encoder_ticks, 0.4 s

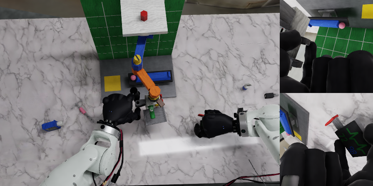R joints -62 -28 30 -74 -117 -20 -67, 359 -268 58, 7 10 -99, -18 -98 -11, 41, tips -24 -127 201, -10 -176 195, -30 -137 94, -13 -136 82, 2 -128 80. L joints 85 -62 -40 -108 50 33 5, 418 -23 160, 15 -75 -65, 99 16 4, 16, tips -27 154 183, -18 167 177, -29 139 86, -18 136 76, 1 130 70. Camera 165 -24 1124, 29 0 -96, -2 -100 0
1347,1727,2389,1209,719,1823,1282,41,-24,-127,201,-10,-176,195,-30,-137,94,-13,-136,82,2,-128,80,3012,1346,1589,814,2617,2422,2102,16,-27,154,183,-18,167,177,-29,139,86,-18,136,76,1,130,70

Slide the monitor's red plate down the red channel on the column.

1289,1748,2435,1206,900,1756,1369,0,-24,-127,201,-10,-176,195,-30,-137,94,-13,-136,82,2,-128,80,3012,1346,1589,814,2617,2422,2102,0,-27,154,183,-18,167,177,-29,139,85,-18,136,76,1,130,70
